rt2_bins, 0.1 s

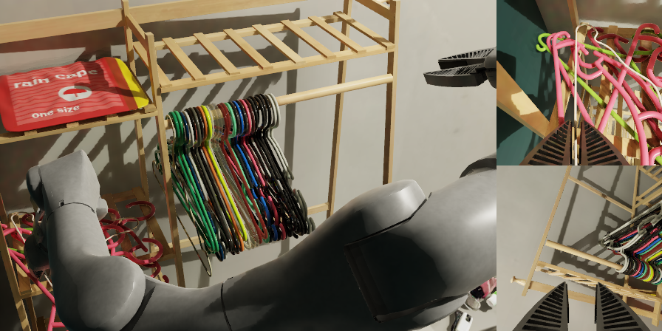R 366 -262 394, 91 5 -40, -16 96 -23, 37. L 713 365 27, 56 8 -82, -4 -99 -13, 11. Camera -220 573 824, 68 -50 -54, -59 -81 0

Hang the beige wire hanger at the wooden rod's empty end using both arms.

0 128 128 128 128 128 128 174 128 128 128 128 128 128 255
